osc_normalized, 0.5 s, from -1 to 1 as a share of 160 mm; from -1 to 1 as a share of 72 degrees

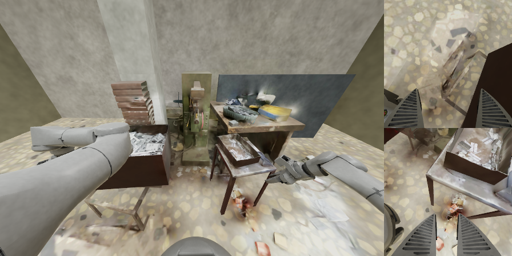R 486 -477 765, 42 16 -89, 55 -82 12, 44. L 406 635 833, -1 23 -97, 89 45 10, 119. Base. Camera 43 24 1405, 86 -1 -50, -1 -100 0

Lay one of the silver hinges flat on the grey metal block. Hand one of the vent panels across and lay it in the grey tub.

[0.000, 0.000, 0.000, 0.000, 0.000, 0.000, 0.26, 0.000, 0.000, 0.000, 0.000, 0.000, 0.000, -0.98, 0.158, 0.010, 0.000]
